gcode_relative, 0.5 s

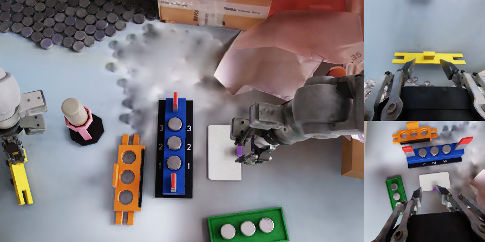R 328 -132 133, 7 33 -94, 98 -22 0, 42. L 459 394 69, -3 22 -97, -99 -16 0, 65. Camera 118 44 1002, 34 -7 -94, -20 -98 0

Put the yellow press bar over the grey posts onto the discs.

T1 G91 G1 X0.0 Y0.0 Z0.0 A0.0 B0.0 C0.0 S43.2
T2 G91 G1 X-2.4 Y8.3 Z-34.0 A-0.3 B-0.1 C0.0 S49.6
